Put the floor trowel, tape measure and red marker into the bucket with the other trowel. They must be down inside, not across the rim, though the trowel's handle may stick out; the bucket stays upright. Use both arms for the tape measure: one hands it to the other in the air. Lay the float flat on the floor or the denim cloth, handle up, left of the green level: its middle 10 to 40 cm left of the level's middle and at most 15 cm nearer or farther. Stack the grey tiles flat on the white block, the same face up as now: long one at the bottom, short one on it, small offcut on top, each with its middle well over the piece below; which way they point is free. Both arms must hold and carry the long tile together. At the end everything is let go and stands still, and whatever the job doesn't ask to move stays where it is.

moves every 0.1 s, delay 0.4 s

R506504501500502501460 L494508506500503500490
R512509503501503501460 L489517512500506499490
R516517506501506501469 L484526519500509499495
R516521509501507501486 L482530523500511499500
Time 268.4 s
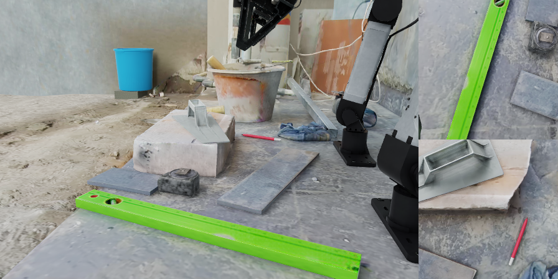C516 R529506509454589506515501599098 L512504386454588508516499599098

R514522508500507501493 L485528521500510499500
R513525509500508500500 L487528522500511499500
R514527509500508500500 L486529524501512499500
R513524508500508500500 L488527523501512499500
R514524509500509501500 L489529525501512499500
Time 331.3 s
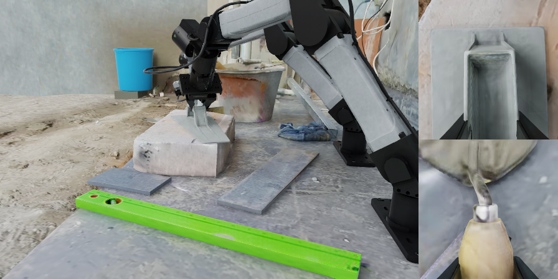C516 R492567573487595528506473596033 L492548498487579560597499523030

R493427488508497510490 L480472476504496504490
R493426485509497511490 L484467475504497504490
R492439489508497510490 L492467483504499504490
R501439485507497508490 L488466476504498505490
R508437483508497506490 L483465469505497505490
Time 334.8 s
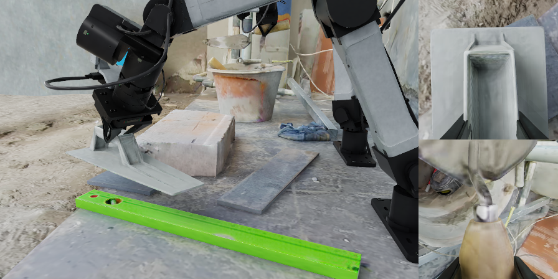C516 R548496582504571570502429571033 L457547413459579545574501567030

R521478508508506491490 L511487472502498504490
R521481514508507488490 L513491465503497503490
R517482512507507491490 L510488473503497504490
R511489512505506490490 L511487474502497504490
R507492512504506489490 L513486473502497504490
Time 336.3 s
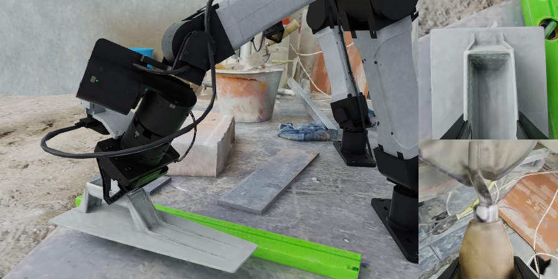C516 R561504597542562566480435573033 L467557372453581534555497583030

R492508509501500487490 L518502473502496505490
R495496504504500491490 L513497487502499505490
R496495503504500491490 L509499494502500504490
R497498503503500491490 L505501498502501504490
R496500503503500491490 L505501499503501503490
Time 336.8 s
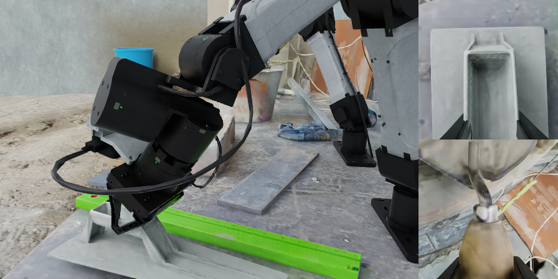C516 R560514602552559561472444578033 L473562359449581530547497588030

R495502502503500492490 L505502499503501503490
R496500501503500493490 L505503500503501503490
R496499500503500493490 L505504501503501502490
R497500500503500493490 L505505502504501501490
R497499500503500494490 L504504502504501501490
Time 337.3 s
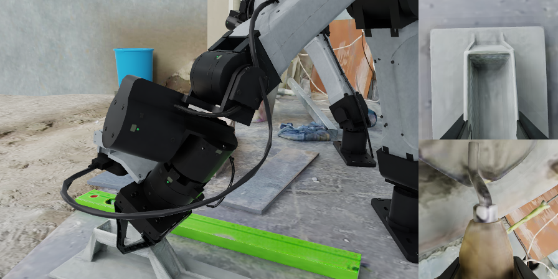C516 R559521603557557559467450580033 L475565355447580528545499589030

R496498499504500495490 L505505502504501501490
R496498499504499495490 L505505502504501501490
R495500499504499495490 L505505502504501501490
R496497498503499496490 L505505503504501501490
R496492497503499496490 L505504503504502501490
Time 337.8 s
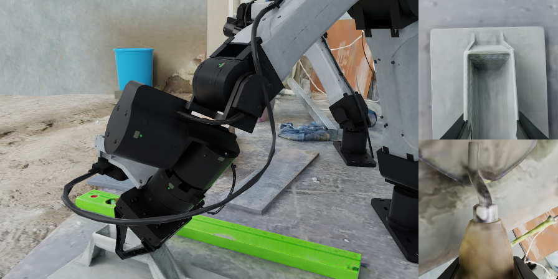C516 R559524604559556558465453581033 L475566354446580527545500589030

R496490498504499496490 L505502503504502501490
R496491498504499496490 L505501503503501501490
R496491498504499496490 L504501503503501501490
R496490497503499497490 L505501503503501501490
R496490497503499497490 L505501503503501501490
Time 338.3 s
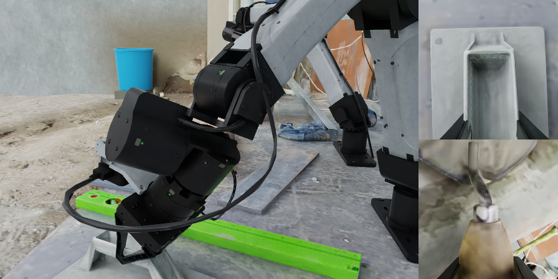C516 R558527605560555558464453581033 L475568354446580527545500589030

R496490498503499497490 L505501503503501500490
R496489498503499497490 L505501503503501500490
R496490498503499497490 L505501503503501500490
R496489498503499497490 L505501503503501500490
R496489497503499497490 L505501503503501500490
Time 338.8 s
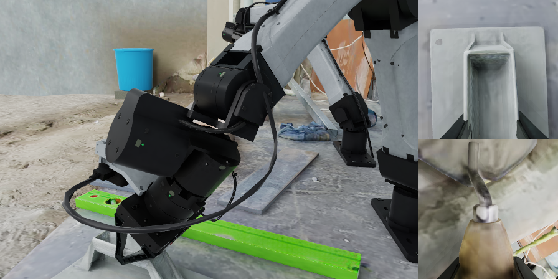C516 R558527605560554558464453581033 L475568354445579527545500589030

R496489498503499497490 L505501503503501500490
R496490498503499497490 L505501503503501500490
R496489498504499497490 L504500502
R496490497503499497490 L503500502
R496490497503499497490 L503500502
R496489498503499497490 L503500502
R496490498503499497490 L503500502
R496489498503499497490 L502500502
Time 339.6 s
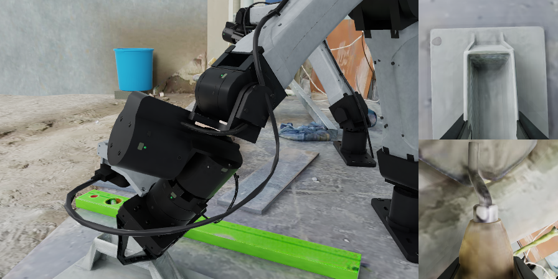C516 R558527605560554558464453581033 L475568354445579529545499589030

R496489497503499497490 L502500502
R496490498503499497490 L502500502
R496489498504499497490 L502500502
R496489498503499497490 L502500501
R496489497503499497490 L502500502
R496490498503499497490 L502500501
R496489498503499497525 L497489499499500503540
R496489497503499497525 L492478496498500506540
R496485499505499498520 L490468495496500507540
R494480500506499500500 L489459493495500507531
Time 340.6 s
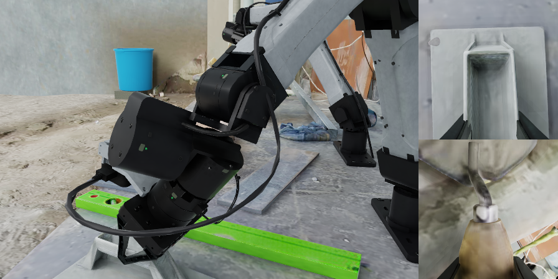C516 R558527605560554558464453581033 L475568354445578529546499589030

R492474498507499501500 L489450495493501508524
R489468496508499502500 L489445496492502509508
R486463489508499502500 L496445506489508509500
R482463484508499503500 L500446515486513508500
R480465476506497505500 L503459520486516507500
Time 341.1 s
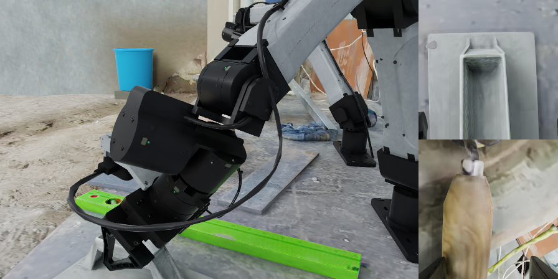C516 R558526605561553559464452580057 L476564355445577532547497588094

R480468470505496507500 L503471522486517507500
R483470467503496507500 L505482521487516505500
R485470460501495510500 L507488521488515503500
R486473456500494512500 L509492522489515501500
R486478451497493512500 L510494522489515501500
